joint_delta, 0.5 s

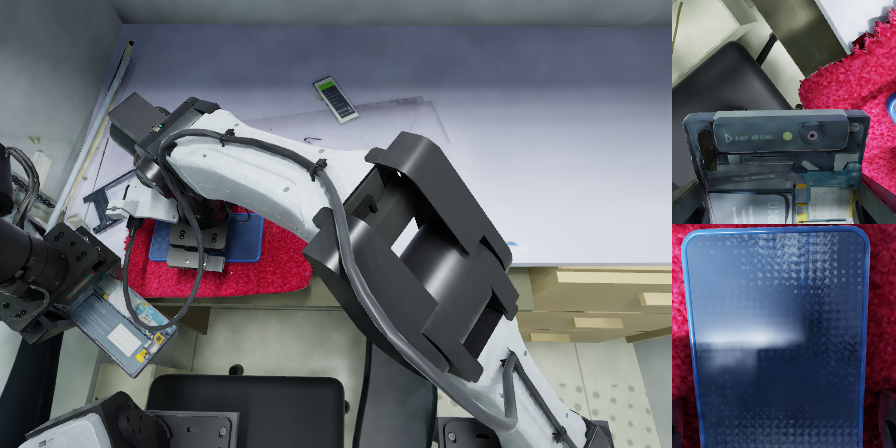R joints 54 135 111 -53 -9 -35, 273 196 32, -1 26 -96, 100 0 -1, 96. L joints 24 71 47 -67 0 -31, 167 304 90, -1 0 -100, 82 -58 -1, 70. Camera 55 -3 569, 41 2 -91, 2 -100 -1

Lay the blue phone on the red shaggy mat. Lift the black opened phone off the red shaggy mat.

R497475524456501502501 L500500500500500500488
